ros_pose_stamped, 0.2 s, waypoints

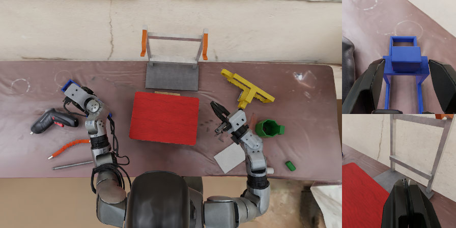R 310 -148 219, 73 67 -11, 68 -74 2, 0. L 361 364 96, 48 72 -50, 83 -56 -1, 49. Camera 158 2 860, 17 -1 -98, 4 -100 2
right_pose: {position: {x: 0.3096, y: -0.1478, z: 0.2193}, orientation: {x: -0.692, y: -0.276, z: -0.624, w: 0.236}}
right_gripper: {position: 0.0000}
left_pose: {position: {x: 0.3608, y: 0.3637, z: 0.0965}, orientation: {x: -0.767, y: -0.403, z: -0.439, w: 0.238}}
left_gripper: {position: 0.0493}

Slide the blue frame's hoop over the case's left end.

right_pose: {position: {x: 0.3096, y: -0.1479, z: 0.2192}, orientation: {x: -0.692, y: -0.276, z: -0.624, w: 0.236}}
left_pose: {position: {x: 0.3642, y: 0.3693, z: 0.0943}, orientation: {x: -0.765, y: -0.403, z: -0.441, w: 0.241}}
left_gripper: {position: 0.0500}
